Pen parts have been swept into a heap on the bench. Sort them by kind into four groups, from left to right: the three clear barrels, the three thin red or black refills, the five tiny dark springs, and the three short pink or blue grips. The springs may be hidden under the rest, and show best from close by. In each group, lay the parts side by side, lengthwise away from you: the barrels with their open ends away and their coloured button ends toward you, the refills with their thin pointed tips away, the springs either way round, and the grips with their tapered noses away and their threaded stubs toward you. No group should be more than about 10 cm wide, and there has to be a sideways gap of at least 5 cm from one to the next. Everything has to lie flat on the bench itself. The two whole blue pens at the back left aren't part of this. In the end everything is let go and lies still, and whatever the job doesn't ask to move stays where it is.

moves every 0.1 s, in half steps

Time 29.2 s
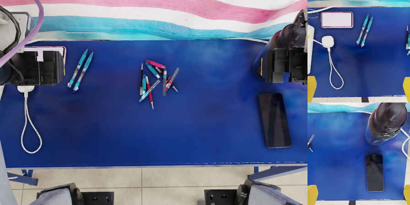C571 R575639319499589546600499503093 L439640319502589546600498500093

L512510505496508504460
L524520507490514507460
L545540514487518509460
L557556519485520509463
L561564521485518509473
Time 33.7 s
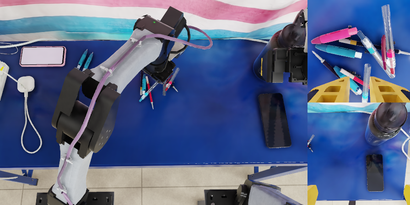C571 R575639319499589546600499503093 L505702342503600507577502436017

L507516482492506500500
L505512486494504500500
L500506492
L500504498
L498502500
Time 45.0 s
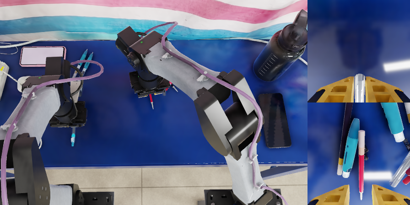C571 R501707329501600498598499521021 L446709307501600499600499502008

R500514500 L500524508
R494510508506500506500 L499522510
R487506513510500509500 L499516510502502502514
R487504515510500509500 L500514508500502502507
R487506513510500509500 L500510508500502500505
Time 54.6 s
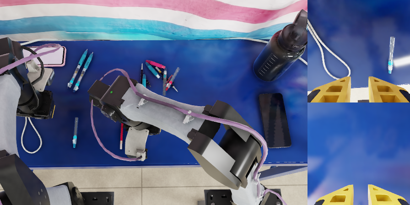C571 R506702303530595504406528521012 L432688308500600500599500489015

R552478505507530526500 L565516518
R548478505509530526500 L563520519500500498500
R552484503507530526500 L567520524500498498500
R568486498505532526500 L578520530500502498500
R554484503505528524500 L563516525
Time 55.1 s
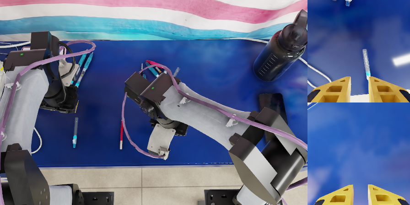C571 R522701303523597502410520539012 L446691313500600499599500483015

R550484503507528524500 L561512529502500498500
R552486501507528524500 L566506538506500498500
R568490498505532524500 L580506544506504498500
R550486501505526522500 L562506535
R536486502505524522500 L562506533504500498500
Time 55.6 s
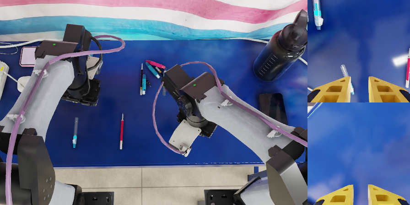C571 R536700303516599500418513556012 L458692319500600499598500479015

R530490502505522524500 L568508536504502498500
R536492498503526524500 L584508541504506498500
R524490499503520520500 L562508531
R508488500505518520500 L561508529504500498500
R500492500503520520500 L564508531504502498500
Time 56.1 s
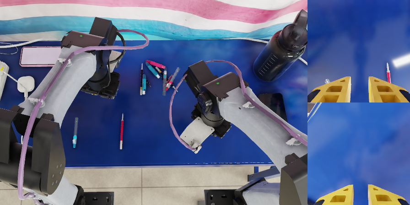C571 R543700303509600498426508567012 L470694325500600500597500475015

R504492498503524522500 L582510538504504498500
R500490502505522520500 L565508527
R494490502505514516500 L563508527502502498500
R488490501505510514500 L567508530502504498500
R488490501505508512500 L582510536502506498500
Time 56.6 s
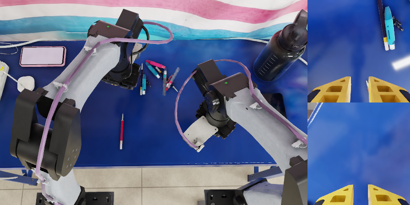C571 R545700302505600497430506571012 L483695333501600503595500470015

R488490501505508512500 L563512517
R490490501505508512500 L559512515498504500500
R492492502505506510500 L563510517498504500500
R494496502504504506500 L579512528498506500500
R496498502 L562512509496506502500
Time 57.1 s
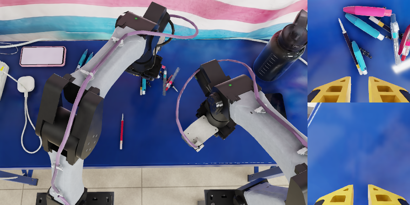C571 R544699302500600499432501574012 L498696341503600506594499465015

L556514505494506502500
L556514507492504504500
L573514518494506504500
L556516505494506504500
L550516497492506506500
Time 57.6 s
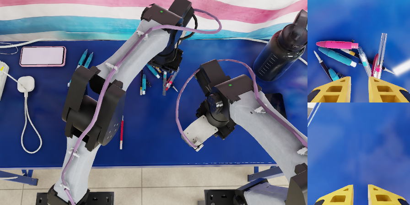C571 R543699302500600499433500574012 L510698347504600507592499460015

L542516496490506505500
L548514507494506506500
L542518498492506506500
L529524488492506508500
L519530485492506508500
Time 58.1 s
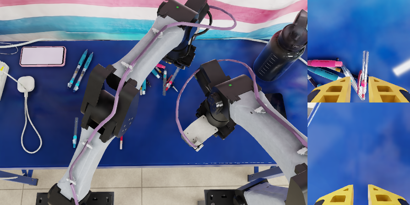C571 R543699302500600499433500574012 L519699351505600507590499457015

L511532485492506506500
L511530487494506506500
L513526489494506506500
L513524489496506504500
L509526486496506504500
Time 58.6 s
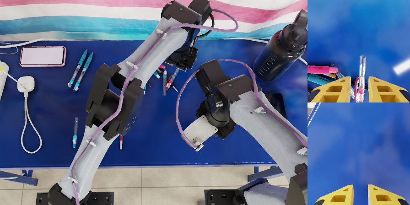C571 R543699302500600499433500574012 L520702351504600506590499456015

L505532484496504504500
L503530484496504504500
L503528486496504504500
L505520488498504504500
L507518490
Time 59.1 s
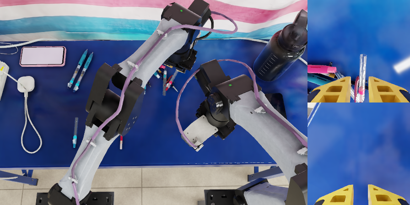C571 R543699302500600499433500574012 L520703350503600504590499456015

L507518490
L507518490
L505518490
L500516492
L498512498
L496506502
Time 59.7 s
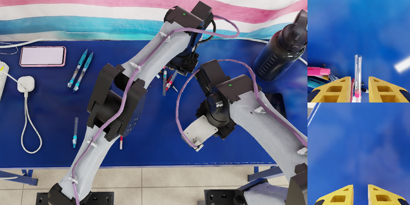C571 R543699302500600499433500574012 L521705349502600504589500454015

L498504502
hold
hold
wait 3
L498512500
L496528500
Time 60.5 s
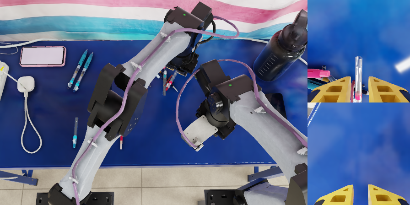C571 R543699302500600499433500574012 L521707349502600504589500454015

L494536498
L496532500
L500520506
L502514508
L502514506
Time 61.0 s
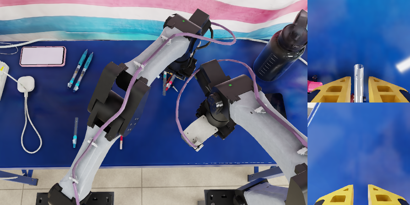C571 R543699302500600499433500574012 L520712348501600503589500454015

L498516502
L498516502
L498514502
L498516502500500500485
L498516502498500500485
L496516500498500500492
